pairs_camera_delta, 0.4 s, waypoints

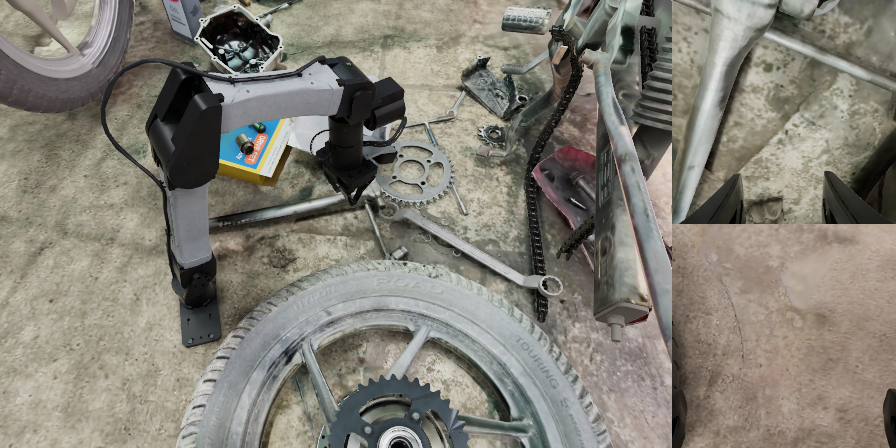R 200 607 166, 49 38 78, 22 82 -54, 98. L 20 -60 828, 2 60 80, 60 63 -49, 41. Camera 779, -1 -54 -84

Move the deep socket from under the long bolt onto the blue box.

R: position x=+0 y=+0 z=+0 rotation rx=+0.1 ry=+0.1 rz=+0.0 grip=+1 | L: position x=+107 y=+63 z=-21 rotation rx=-3.6 ry=+3.9 rz=-1.5 grip=+1
